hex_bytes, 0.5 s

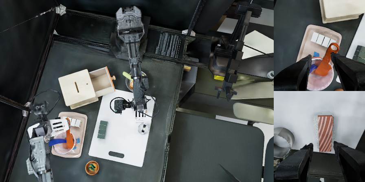R 24 1213 211, 0 100 0, 1 0 100, 31. L -336 1041 129, -7 90 42, 97 -2 22, 29. Camera 1286, 1 97 25, 100 -1 0

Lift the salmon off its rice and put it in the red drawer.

7F48009058008008008018047FC7FA800800800828
